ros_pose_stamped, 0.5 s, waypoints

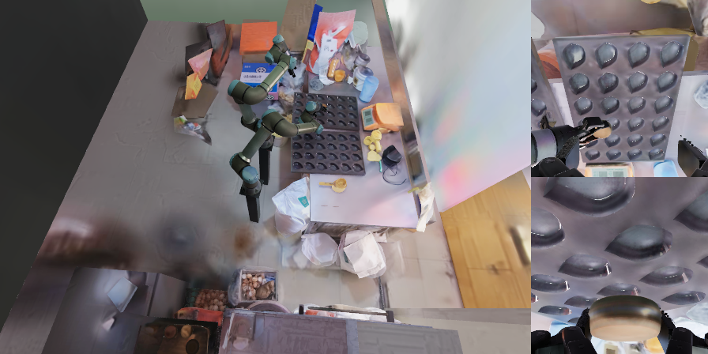R 437 608 138, 36 68 -64, -88 47 -1, 60. L 153 648 412, 50 4 -87, -9 100 0, 88. Camera 302 -1030 1828, -10 45 -89, 97 23 0
right_pose: {position: {x: 0.4367, y: 0.6079, z: 0.1383}, orientation: {x: -0.469, y: 0.774, z: 0.217, w: 0.365}}
right_gripper: {position: 0.0601}
left_pose: {position: {x: 0.1528, y: 0.6484, z: 0.4124}, orientation: {x: -0.042, y: 0.965, z: 0.010, w: 0.259}}
left_gripper: {position: 0.0876}

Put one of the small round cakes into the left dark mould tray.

right_pose: {position: {x: 0.4664, y: 0.6796, z: 0.0957}, orientation: {x: -0.473, y: 0.774, z: 0.218, w: 0.360}}
right_gripper: {position: 0.0299}
left_pose: {position: {x: 0.1528, y: 0.6488, z: 0.4117}, orientation: {x: -0.040, y: 0.965, z: 0.010, w: 0.258}}
